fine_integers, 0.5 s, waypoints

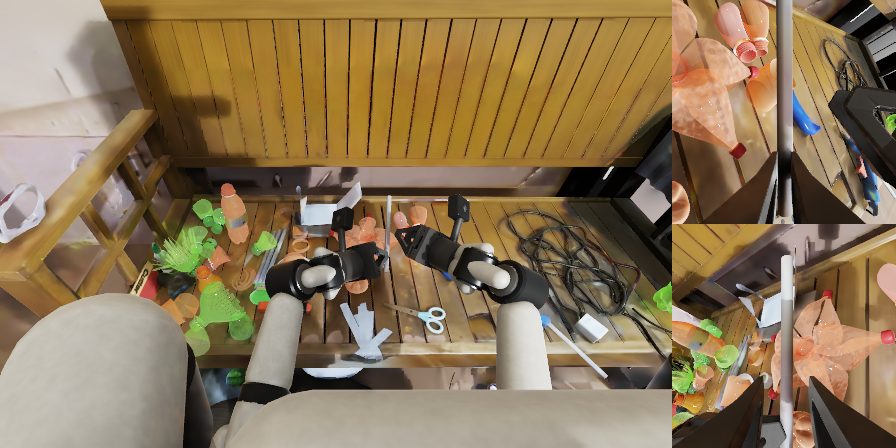R 523 -77 147, 76 54 -37, 20 -73 -66, 28. L 501 -33 110, 55 -72 -42, -34 -66 67, 9. Base. Camera 65 61 657, 70 0 -72, 0 -100 0
52336,-7715,14695,-21217,1799,-11076,2818,50054,-3328,11040,21204,-860,8708,854,0,0,0

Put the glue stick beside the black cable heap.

55432,-5510,13053,-21103,1944,-10831,2898,50056,-3323,11040,21204,-859,8708,184,-6,1,1
